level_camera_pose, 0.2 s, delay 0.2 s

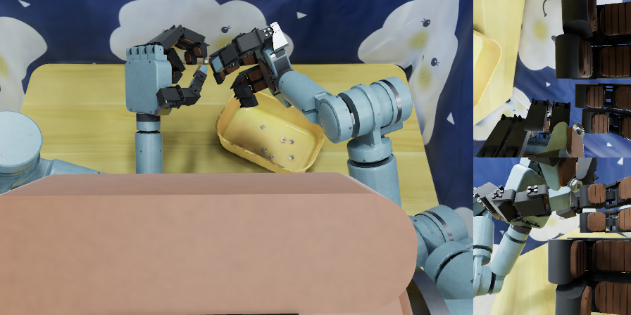R -34 564 460, -95 10 -29, 8 -82 -57, 20, tips -72 -79 103, -72 -107 109, -50 -118 108, -14 -81 62, 5 -92 53. L -51 559 477, 81 43 40, -25 -36 90, 8, tips -68 84 97, -69 107 104, -42 105 95, -12 82 61, 8 92 53. Camera 846, 1 90 44, 100 -1 0
R492641365405510471508418443020t500500500i500500500m500500500r500500500l500500500 L487640369581543540475464590008t500500500i500500500m500500500r500500500l500500500

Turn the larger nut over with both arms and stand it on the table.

R490641365405511471508418443022i500501500m500501500 L487640369581543540475464590006t500500501
